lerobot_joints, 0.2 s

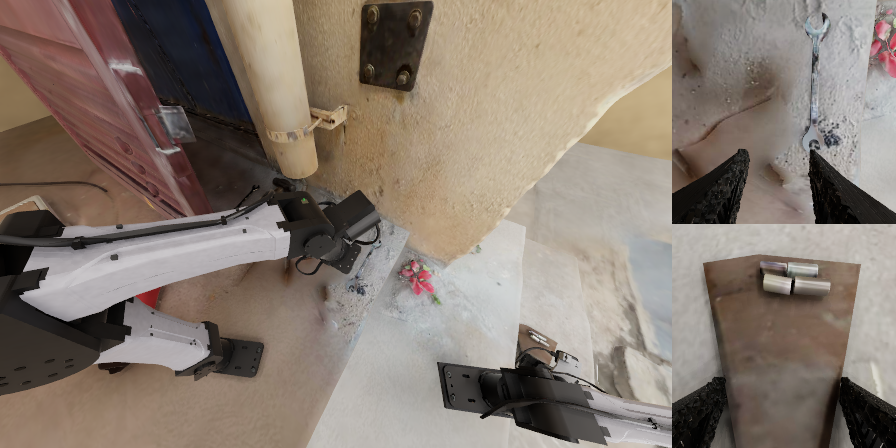R joints -93 170 64 35 -37 -60, 82 -656 15, 58 -28 -77, -44 -90 0, 83. L joints -54 95 76 -53 -11 -27, 238 35 425, 32 -13 -94, -44 -90 -3, 46. Camera 24 6 865, 58 10 -81, 10 -99 -5
{"right_j1.pos": -92.7, "right_j2.pos": 169.8, "right_j3.pos": 63.7, "right_j4.pos": 35.0, "right_j5.pos": -37.0, "right_j6.pos": -60.3, "right_grip.pos": 88, "left_j1.pos": -54.4, "left_j2.pos": 95.4, "left_j3.pos": 75.5, "left_j4.pos": -53.0, "left_j5.pos": -10.7, "left_j6.pos": -26.9, "left_grip.pos": 49}

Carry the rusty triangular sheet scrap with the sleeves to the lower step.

{"right_j1.pos": -92.3, "right_j2.pos": 170.2, "right_j3.pos": 63.7, "right_j4.pos": 36.0, "right_j5.pos": -35.3, "right_j6.pos": -59.4, "right_grip.pos": 46, "left_j1.pos": -54.4, "left_j2.pos": 95.0, "left_j3.pos": 76.1, "left_j4.pos": -52.6, "left_j5.pos": -9.8, "left_j6.pos": -26.6, "left_grip.pos": 49}
